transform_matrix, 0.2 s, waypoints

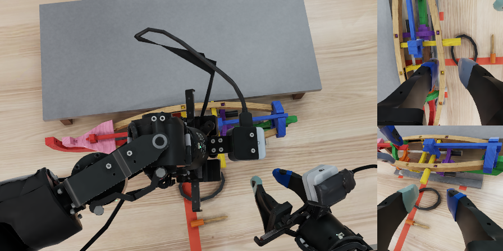R 214 -116 149, 77 44 -45, 32 -89 -32, 35. L 262 -40 161, 10 -37 -92, -99 6 -13, 22. Camera 130 14 824, 26 -3 -97, -12 -99 0
right matrix: 0.546 0.321 0.774 0.214 -0.104 -0.891 0.443 -0.116 0.831 -0.322 -0.453 0.149; gripper: 0.035
left matrix: -0.110 -0.989 0.100 0.262 -0.925 0.065 -0.373 -0.040 0.363 -0.134 -0.922 0.161; gripper: 0.022

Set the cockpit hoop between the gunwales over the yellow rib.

right matrix: 0.505 0.377 0.777 0.204 -0.011 -0.896 0.443 -0.126 0.863 -0.232 -0.448 0.154
left matrix: -0.140 -0.981 0.133 0.230 -0.935 0.087 -0.345 -0.024 0.327 -0.172 -0.929 0.150; gripper: 0.023
